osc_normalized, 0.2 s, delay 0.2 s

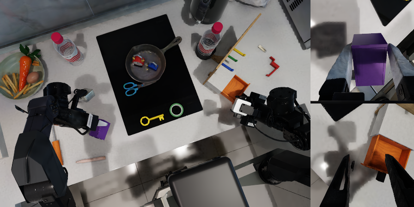R 239 -281 130, 57 28 -77, 72 -63 30, 38. L 361 184 90, -25 -43 -87, -53 -68 50, 39. Camera 230 24 906, 15 -6 -99, -38 -93 0

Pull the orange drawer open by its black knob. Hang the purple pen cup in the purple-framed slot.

[-0.004, 0.113, 0.027, -0.085, -0.046, 0.118, 0.14, -0.051, -0.179, 0.020, -0.045, 0.069, 0.056, 1.00]
